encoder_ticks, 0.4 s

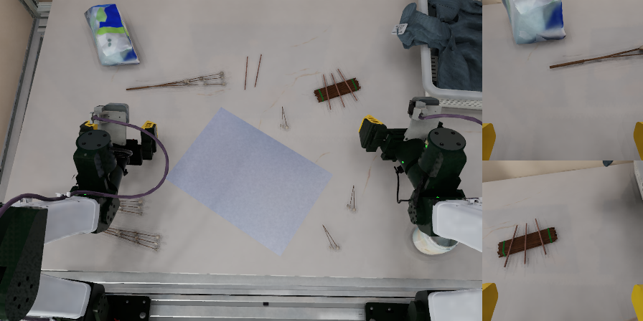R joints 2 89 22 44 -9 7, 385 -271 82, 90 17 -39, 11 -98 -18, 93. L joints -6 91 21 44 -8 2, 376 289 63, 89 5 -45, 0 -100 -10, 93. Camera 0 -4 856, 35 5 -93, 3 -100 -4
2071,3061,2300,2549,1950,2130,93,1979,3082,2283,2544,1958,2073,93

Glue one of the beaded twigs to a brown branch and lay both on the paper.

2150,3054,2312,2508,2073,2170,36,1965,3077,2326,2415,1902,1958,32
